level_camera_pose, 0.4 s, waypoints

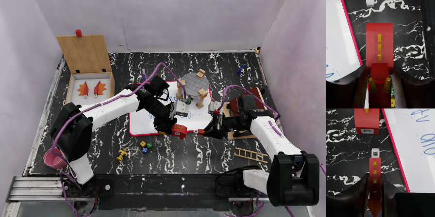R 179 812 370, -87 48 12, 18 8 98, 17. L 39 805 383, 68 70 -23, -17 -15 -97, 36. Camera 930, 1 86 51, 100 -1 0
R545703342413548512518508598017 L510701346568570477483485403036

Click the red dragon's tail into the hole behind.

R541704341411544509516514598000 L510701346568570477483485403000
